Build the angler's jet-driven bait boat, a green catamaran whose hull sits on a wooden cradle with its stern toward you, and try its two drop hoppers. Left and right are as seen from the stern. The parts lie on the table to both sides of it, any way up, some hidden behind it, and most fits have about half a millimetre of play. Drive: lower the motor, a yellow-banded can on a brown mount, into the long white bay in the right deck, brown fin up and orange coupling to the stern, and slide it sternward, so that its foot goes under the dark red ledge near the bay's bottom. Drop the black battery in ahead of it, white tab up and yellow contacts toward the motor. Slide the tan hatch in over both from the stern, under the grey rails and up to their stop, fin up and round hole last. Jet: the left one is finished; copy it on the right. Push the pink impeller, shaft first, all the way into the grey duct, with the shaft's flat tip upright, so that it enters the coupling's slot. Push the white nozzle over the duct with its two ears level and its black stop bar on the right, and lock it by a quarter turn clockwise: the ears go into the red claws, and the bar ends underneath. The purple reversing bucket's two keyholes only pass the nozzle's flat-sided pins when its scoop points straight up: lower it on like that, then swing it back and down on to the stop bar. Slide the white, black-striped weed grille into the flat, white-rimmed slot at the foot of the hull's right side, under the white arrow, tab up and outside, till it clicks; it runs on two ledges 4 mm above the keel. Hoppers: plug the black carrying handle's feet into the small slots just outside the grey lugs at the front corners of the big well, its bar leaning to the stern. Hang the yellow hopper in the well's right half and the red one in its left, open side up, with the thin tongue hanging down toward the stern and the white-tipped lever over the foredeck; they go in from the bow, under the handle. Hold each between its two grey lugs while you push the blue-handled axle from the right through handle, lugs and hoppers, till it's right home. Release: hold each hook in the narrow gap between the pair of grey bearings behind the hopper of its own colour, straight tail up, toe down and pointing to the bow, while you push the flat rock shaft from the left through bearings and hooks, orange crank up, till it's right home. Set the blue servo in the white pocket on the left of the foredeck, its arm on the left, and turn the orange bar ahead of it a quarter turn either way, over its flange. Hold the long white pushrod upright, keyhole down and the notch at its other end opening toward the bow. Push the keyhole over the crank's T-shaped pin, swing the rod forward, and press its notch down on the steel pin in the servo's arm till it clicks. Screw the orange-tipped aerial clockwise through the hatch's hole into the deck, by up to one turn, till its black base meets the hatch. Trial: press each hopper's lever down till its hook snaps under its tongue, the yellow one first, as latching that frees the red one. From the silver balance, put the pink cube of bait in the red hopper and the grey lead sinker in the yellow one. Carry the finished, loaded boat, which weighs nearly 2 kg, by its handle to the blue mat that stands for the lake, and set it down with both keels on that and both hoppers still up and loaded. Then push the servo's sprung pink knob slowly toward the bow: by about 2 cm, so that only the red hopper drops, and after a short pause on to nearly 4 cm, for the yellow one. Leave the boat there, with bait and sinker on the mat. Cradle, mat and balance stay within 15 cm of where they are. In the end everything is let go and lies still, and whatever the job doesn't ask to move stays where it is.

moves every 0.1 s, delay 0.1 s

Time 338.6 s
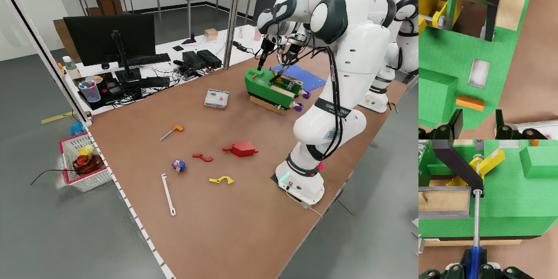C547 R645647562460574446419499559014e759538540 L586629520496600508464506407040e603530399

L490503465501497496500
L490503463501497495500
L486505459500497495500
L491503467500498496500
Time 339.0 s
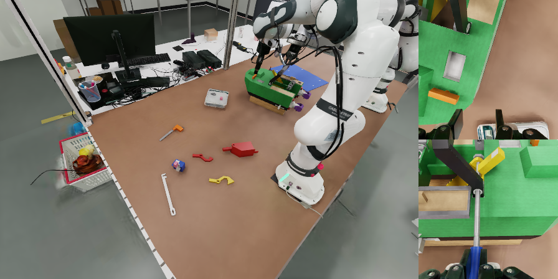C547 R645647562460574446419499558014e759538540 L579631511498600508469507405040e602527392

L490503466501497496500
L491504465501497496500
L488505460501496495500
L492504468501498496500
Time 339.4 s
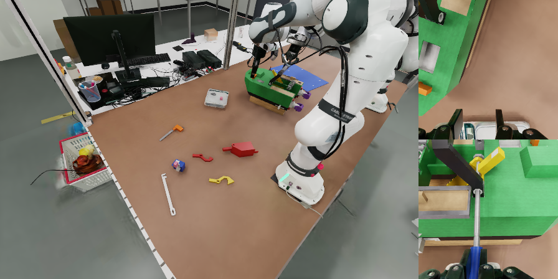C547 R645647562460574446419499558014e759538540 L572632501500600507473507404040e602525386

L491504467501498496500
L491504466501497496500
L488506462501496496500
L493504470501497496500
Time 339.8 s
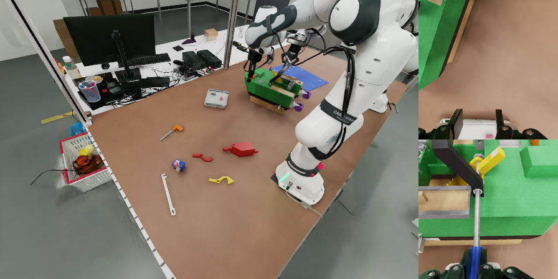C547 R645647562461574446419499558014e759538540 L566634491503600506478507403040e603523381

L492504468501498496500
L492505467502497496500
L489506463501497496500
L493505470502498497500
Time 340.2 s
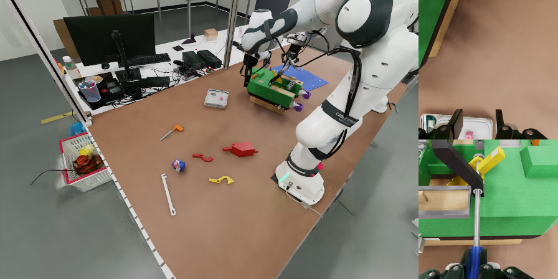C547 R645647562461574446419499558014e759538540 L560636481505600506482507402040e603522376

L492504469501498497500
L492505468501497496500
L489506464501496496500
L494505472502497496500
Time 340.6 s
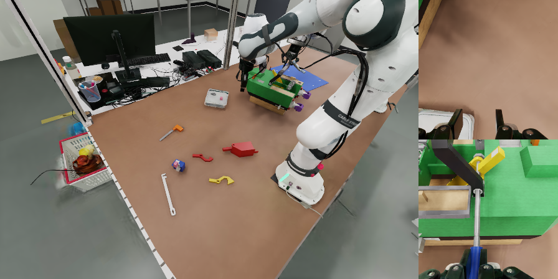C547 R645647562461575446419499558014e759538540 L554638471507600506486506401040e604521372

L493505470502497497500
L493506469502497497500
L490507464501497496500
L494505473501498497500
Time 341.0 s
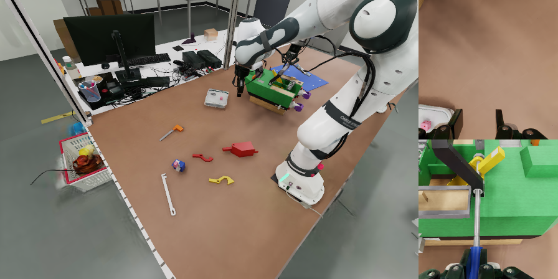C547 R645647562461575446419499558014e759538540 L548640461509599505491506401040e604521368

L493505472501497497500
L493506470501497496500
L490508465501497496500
L494506473501498497500
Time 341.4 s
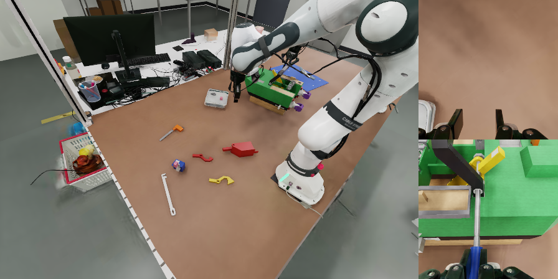C547 R645647562461575446419499558014e759538540 L543642451511599505495506400040e605521365

L494506471501497497500
L494506470501497496500
L491508465501496496500
L494505473501498497500
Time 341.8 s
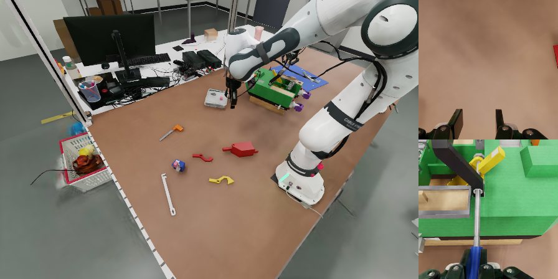C547 R645647562461575446419499558014e759538540 L538645441513599505500505400040e605521363

L494506472501497497500
L494507470501497497500
L492509465500497496500
L495507473500498497500
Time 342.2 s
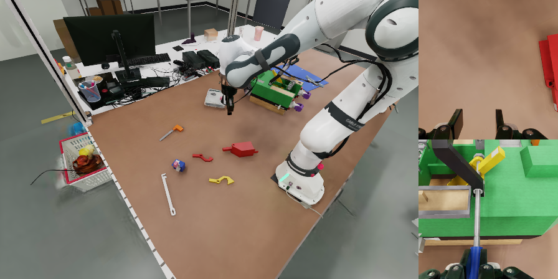C547 R645647562461575446419499558014e759538540 L533648431515599505505505400040e604521361

L495507471500498497500
L495509469500497497500
L492511463499497497500
L495509471499498497500
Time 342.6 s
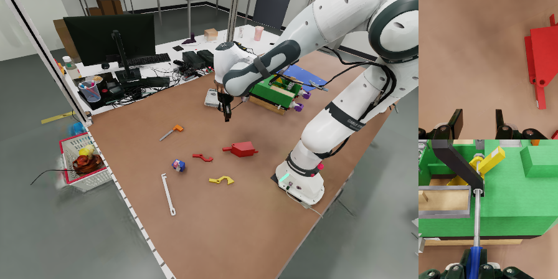C547 R645647562461575446419499558014e759538540 L530651421518598506509505401040e604521360

L495510469499498497500
L495513468498498497500
L495515464498497497500
L496513471498498497500e491501496
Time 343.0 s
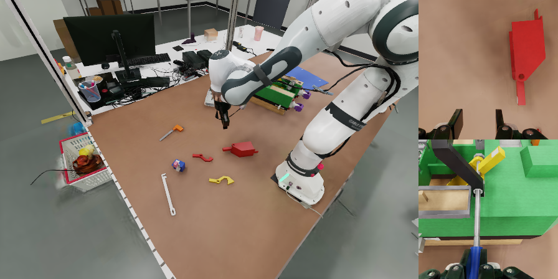C547 R645647562461575446419499558014e759538540 L527654411520598507514504401040e603521359

L498513474498498497500e491501496
L501512480
L503512484498500498500
L504511488499500498500
